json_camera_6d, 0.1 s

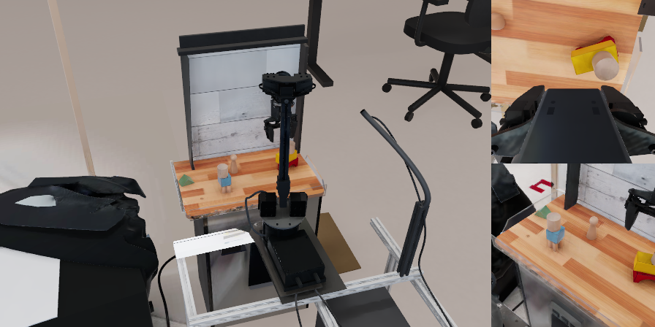R 98 -80 1317, 3 86 51, 92 -22 31, 56. Camera 839, 0 -81 -59
{"arm": {"position": [0.098, -0.080, 1.317], "rotation": [-0.381, -0.468, 0.798, 0.924, -0.217, 0.314], "gripper": 0.056}}

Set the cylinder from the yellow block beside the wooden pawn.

{"arm": {"position": [0.114, -0.084, 1.331], "rotation": [-0.400, -0.494, 0.772, 0.916, -0.232, 0.327], "gripper": 0.056}}
